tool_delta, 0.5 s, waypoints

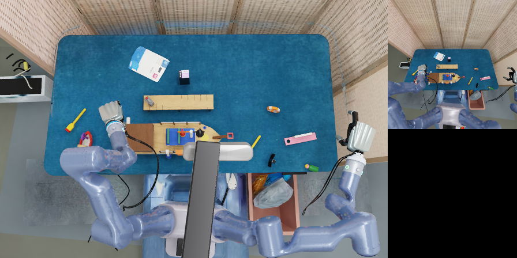R 571 1123 201, -36 78 51, 29 -42 86, 91, tips -38 60 138, -35 168 131, -28 83 92, -42 84 79, -72 97 93. L -295 1213 253, 32 95 -7, -38 19 91, 37, tips 17 78 125, 15 137 127, 15 85 84, 29 85 71, 58 99 87. Camera 1422, 0 99 17, 100 0 0

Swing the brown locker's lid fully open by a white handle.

R500500500500500500500 L566472482506459445506t500500500
